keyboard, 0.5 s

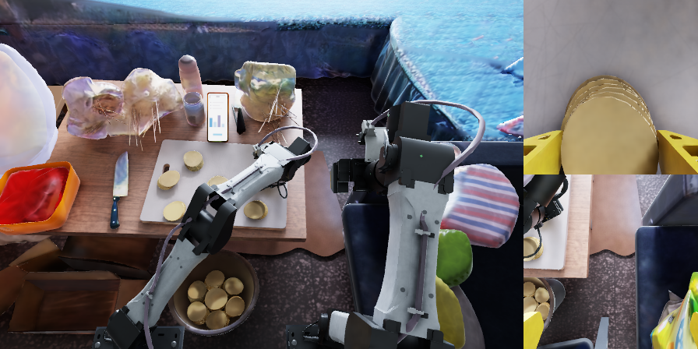R 231 554 361, 1 89 45, 100 -2 1, 94. L 37 846 555, -23 87 45, 89 0 45, 58. Camera 880, 2 83 56, 100 -3 0

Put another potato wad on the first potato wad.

L> a62 r50 s32 x7
